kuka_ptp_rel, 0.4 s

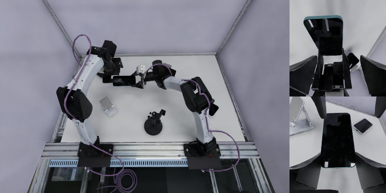R joints 31 127 84 27 -59 -30, 412 98 127, -1 99 -13, 95 5 30, 70. L joints -15 109 108 -72 -2 -105, 414 167 190, 30 -4 -95, 95 2 30, 90. Camera -127 5 847, 50 2 -87, 0 -100 -2

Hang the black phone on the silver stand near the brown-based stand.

R: PTP_REL {A1 -3.10, A2 -2.87, A3 -6.85, A4 -4.75, A5 -6.70, A6 -17.73}
R: GRIP(29.5)
L: PTP_REL {A1 2.02, A2 -5.46, A3 -0.93, A4 -0.87, A5 -0.14, A6 11.13}
L: GRIP(90.0)
